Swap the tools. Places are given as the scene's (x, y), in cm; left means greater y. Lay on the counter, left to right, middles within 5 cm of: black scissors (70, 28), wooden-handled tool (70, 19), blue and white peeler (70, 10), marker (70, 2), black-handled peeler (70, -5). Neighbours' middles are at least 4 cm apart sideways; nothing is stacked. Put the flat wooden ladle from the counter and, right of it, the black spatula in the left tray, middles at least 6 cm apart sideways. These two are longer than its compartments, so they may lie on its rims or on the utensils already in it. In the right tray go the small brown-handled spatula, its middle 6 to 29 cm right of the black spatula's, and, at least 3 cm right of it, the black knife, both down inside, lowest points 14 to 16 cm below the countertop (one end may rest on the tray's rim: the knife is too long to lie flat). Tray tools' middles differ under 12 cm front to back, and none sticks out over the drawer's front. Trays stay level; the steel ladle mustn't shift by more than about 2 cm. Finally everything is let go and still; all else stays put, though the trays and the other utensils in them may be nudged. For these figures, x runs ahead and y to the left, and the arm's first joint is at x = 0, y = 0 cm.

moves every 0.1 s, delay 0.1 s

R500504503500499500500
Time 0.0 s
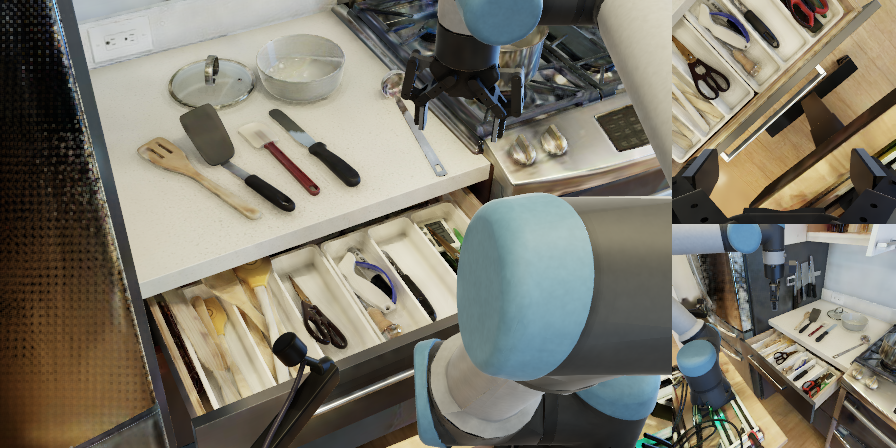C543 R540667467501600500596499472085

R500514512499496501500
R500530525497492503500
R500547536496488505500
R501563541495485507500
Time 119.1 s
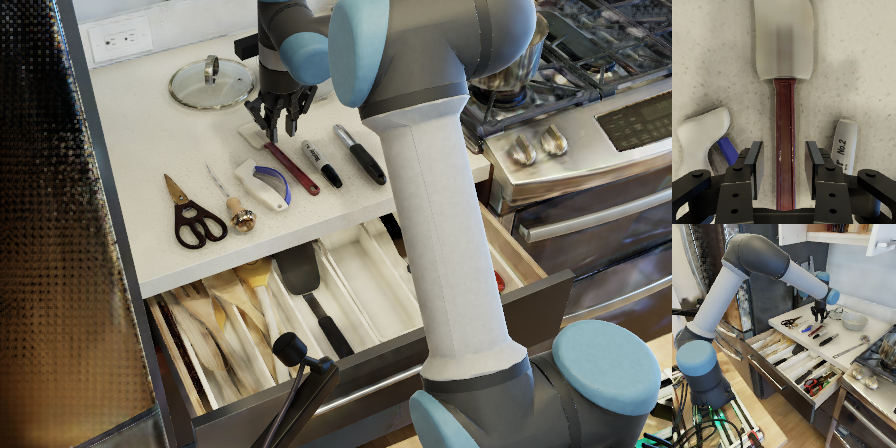C543 R478732553495600507583500555028

R501514499
R501515499
R501515500
R501515500
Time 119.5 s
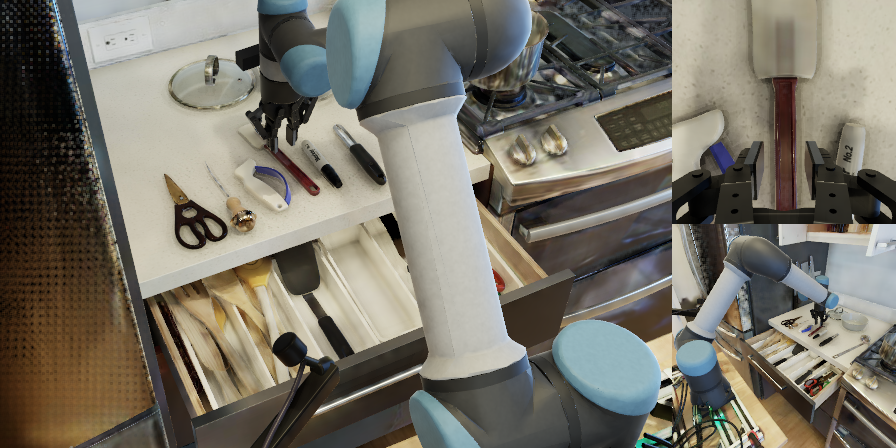C543 R478737552495600508583500555028

R501515500
R501516500
R501516500
R501511500
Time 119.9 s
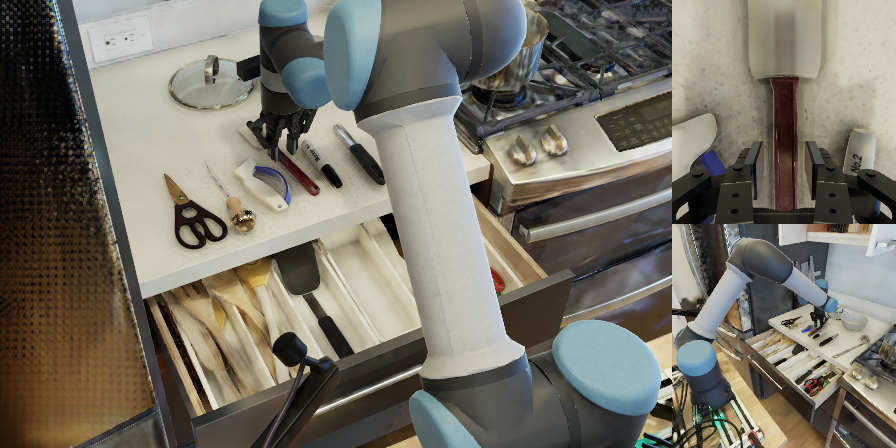C543 R478742553495600508583500555028

R501505500
hold
hold
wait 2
R501499500500499500472
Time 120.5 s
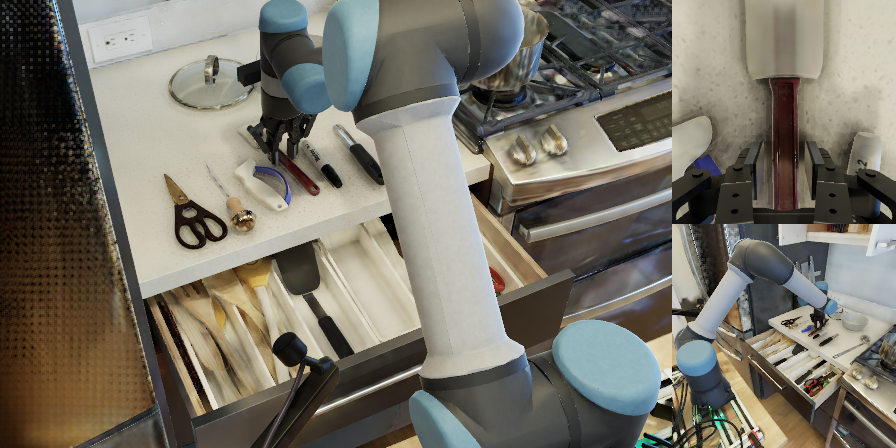C543 R478743552495600507583500555028

R501498500500499500472
R501498500500499500473
R500498500500500500483
R503484494500500500482
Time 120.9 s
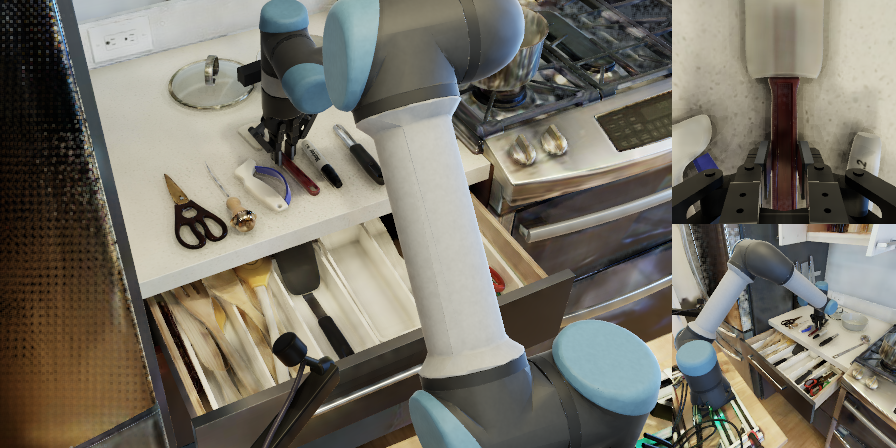C543 R478743552495600507583500556017

R506470489500500500482
R508461484
R508464485
R505477490
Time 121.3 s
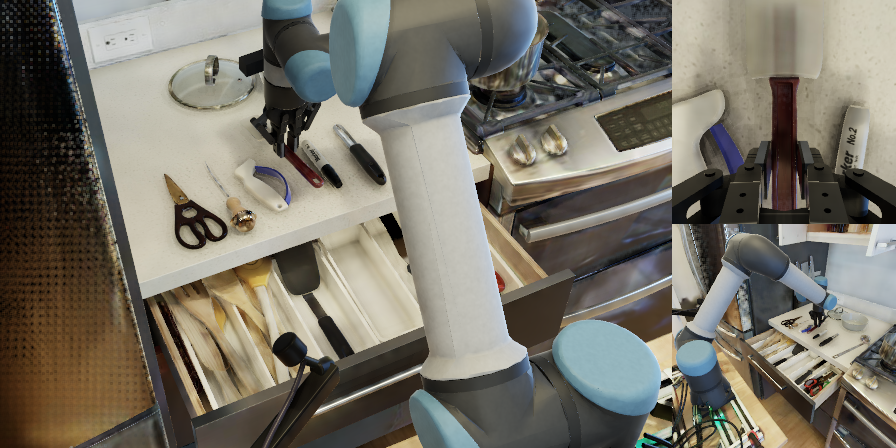C543 R480733547495600507583500556017

R502488496
R500496500
R500496500
R500497501
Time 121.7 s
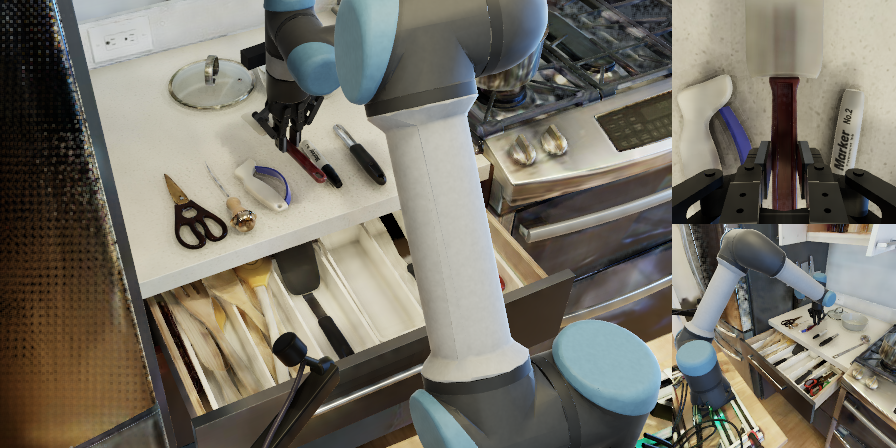C543 R481731546495600507583500556017

R500498500
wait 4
R504499497500501500490
R516499487499502499490
R532499472498503498490
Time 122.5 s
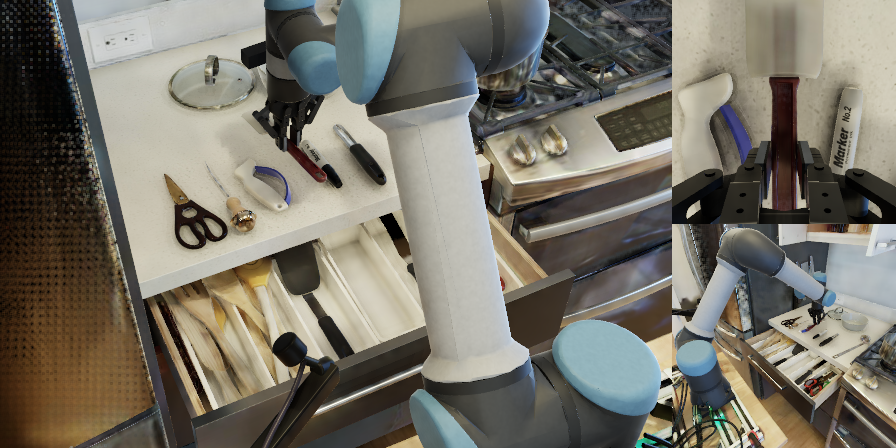C543 R482730545495600507583500555017

R547501457496504498490
R556502443496505497490
R561504431495506497490
R562506422495507497490
